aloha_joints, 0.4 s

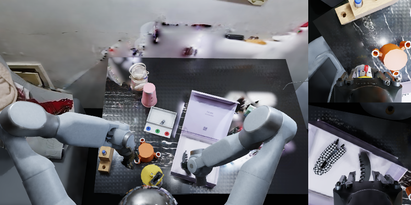R joints 42 68 -130 120 -34 -13 -29, 359 -177 29, 27 6 -96, -21 98 1, 42. L joints -50 -59 114 -117 128 -23 -32, 319 78 125, -9 -17 -98, 89 -46 0, 35. Camera -31 -5 1344, 49 0 -87, 3 -100 1
[-0.869, -1.037, 1.995, -2.038, 2.240, -0.394, -0.555, 0.35, 0.728, 1.190, -2.273, 2.099, -0.591, -0.228, -0.504, 0.42]

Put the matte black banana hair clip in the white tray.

[-0.869, -1.037, 1.995, -2.038, 2.240, -0.394, -0.555, 0.35, 0.684, 1.205, -2.267, 2.061, -0.598, -0.238, -0.497, 0.42]
